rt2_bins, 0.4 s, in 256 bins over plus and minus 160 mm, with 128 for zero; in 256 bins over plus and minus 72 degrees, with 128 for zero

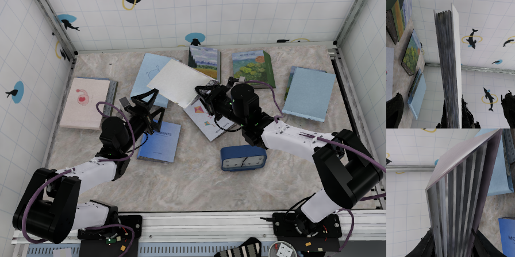R 361 8 215, 67 71 -21, -10 -19 -98, 30. L 338 142 203, 82 -57 -1, 7 8 99, 91. Camera -172 -7 943, 49 5 -87, 0 -100 -5

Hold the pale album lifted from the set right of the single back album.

0 129 128 128 128 128 128 255 139 111 117 130 134 123 1
